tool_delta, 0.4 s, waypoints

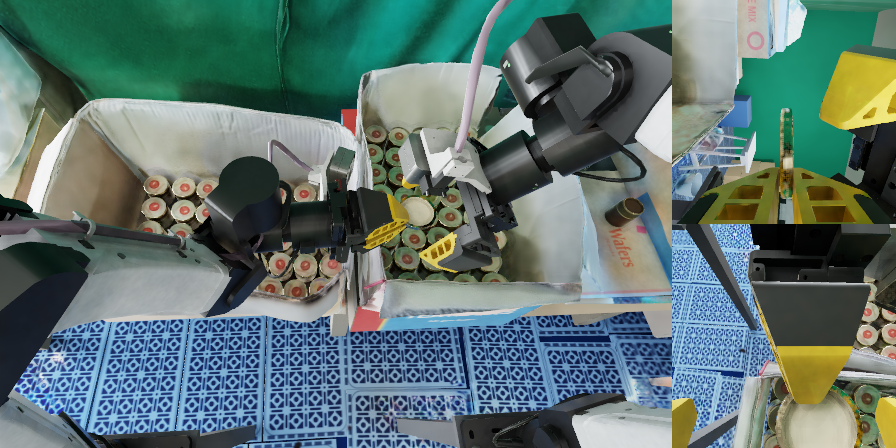R 109 367 201, -65 76 -8, -12 0 99, 89. L 88 394 212, 99 3 12, 3 -100 5, 5. Camera 888, 3 89 46, 100 -3 0

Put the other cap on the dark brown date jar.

R492502496499498503501 L494511501498497503495
